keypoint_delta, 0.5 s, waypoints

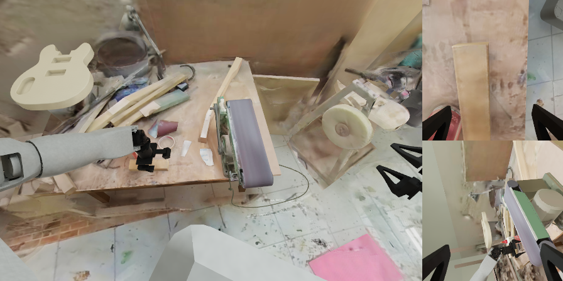R 471 493 252, -50 26 83, 13 97 -22, 89. L -269 861 421, 6 100 0, -1 0 -100, 80. Base. Head 24 58. Camera 968, 0 85 53, 100 0 0

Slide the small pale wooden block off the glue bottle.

L494553526497500506495499497 B500500500
